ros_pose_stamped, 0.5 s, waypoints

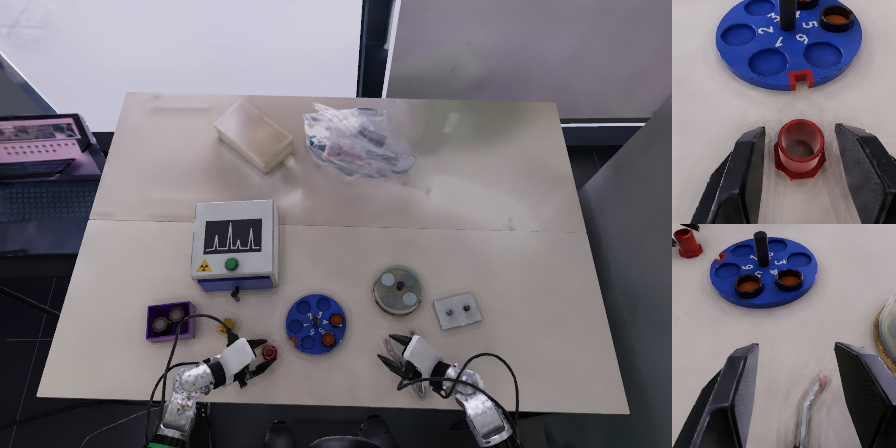R 248 -91 61, 49 76 -42, 84 -54 -2, 42. L 241 156 28, 46 -73 -50, -85 -53 0, 38. Camera 78 15 985, 43 0 -90, 2 -100 0
right_pose: {position: {x: 0.2479, y: -0.0914, z: 0.0614}, orientation: {x: -0.742, y: -0.399, z: -0.470, w: 0.263}}
right_gripper: {position: 0.0424}
left_pose: {position: {x: 0.2410, y: 0.1562, z: 0.0278}, orientation: {x: 0.758, y: -0.420, z: 0.437, w: 0.243}}
left_gripper: {position: 0.0383}

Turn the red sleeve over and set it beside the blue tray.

right_pose: {position: {x: 0.2478, y: -0.0913, z: 0.0616}, orientation: {x: -0.742, y: -0.399, z: -0.470, w: 0.263}}
right_gripper: {position: 0.0429}
left_pose: {position: {x: 0.2410, y: 0.1559, z: 0.0249}, orientation: {x: 0.759, y: -0.419, z: 0.433, w: 0.244}}
left_gripper: {position: 0.0000}
